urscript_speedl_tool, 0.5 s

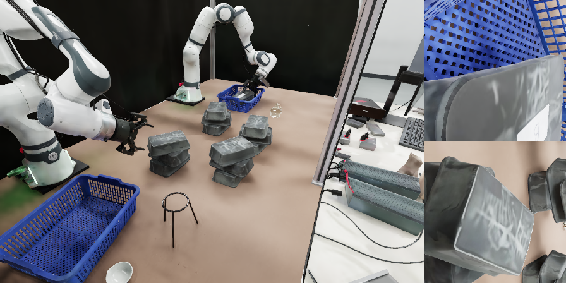R -246 423 741, 47 58 66, 36 -81 46, 88. L 249 570 1625, -58 73 -36, -63 -69 -37, 85. Camera 630, 0 51 86, 100 0 0

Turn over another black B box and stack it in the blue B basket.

speedl(in_tool([0.044, -0.090, 0.034, -0.28, -0.08, 0.04]), a=5) # right
rq_move(0) # right
speedl(in_tool([0.001, -0.020, -0.070, 0.10, 0.00, 0.00]), a=5) # left
rq_move(7) # left
